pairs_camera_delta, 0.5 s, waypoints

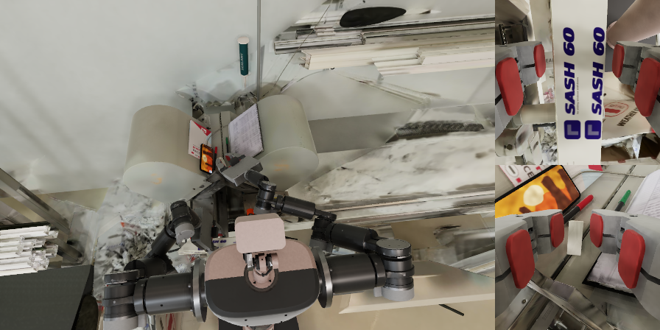R -118 -26 1459, -47 -24 85, 81 -50 31, 36. L -126 365 1387, 27 52 81, -3 84 -54, 84. Camera 1428, -3 -56 -83

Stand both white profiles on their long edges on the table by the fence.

R: position x=+10 y=+3 z=-27 rotation rx=-0.6 ry=+0.4 rz=-0.2 grip=-1 | L: position x=+5 y=+7 z=+9 rotation rx=-0.2 ry=+0.1 rz=-0.3 grip=+1
